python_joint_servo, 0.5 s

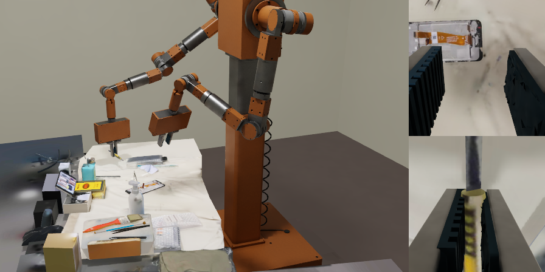R joints 144 -84 -126 -28 33 77 85, 550 -266 56, 0 0 -100, -96 -29 0, 7. L joints -97 -93 140 -110 -12 93 16, 381 61 212, 14 -40 -91, -94 -35 1, 29. Torso joints 222. Base. Camera 770 1804 887, -29 -89 -34, -95 31 0
right.servo_j([2.511, -1.473, -2.203, -0.492, 0.572, 1.342, 1.478])
right.gripper.move(0.007)
left.servo_j([-1.694, -1.622, 2.442, -1.925, -0.205, 1.625, 0.277])
left.gripper.move(0.029)
torso.move(0.222)
base.move(0.000, 0.000, 0.000)

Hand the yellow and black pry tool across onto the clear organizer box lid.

right.servo_j([2.502, -1.472, -2.204, -0.535, 0.556, 1.372, 1.498])
right.gripper.move(0.000)
left.gripper.move(0.030)
